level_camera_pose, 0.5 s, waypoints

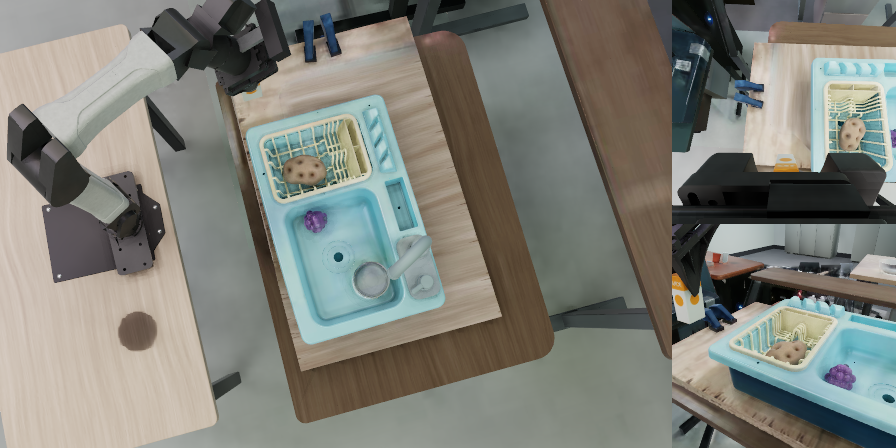R -152 1058 422, 45 88 15, 31 0 -95, 26. Camera 1224, 1 99 15, 100 -1 0
R462764356545588515531500405026

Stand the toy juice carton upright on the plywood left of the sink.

R458777366547587513528499404000
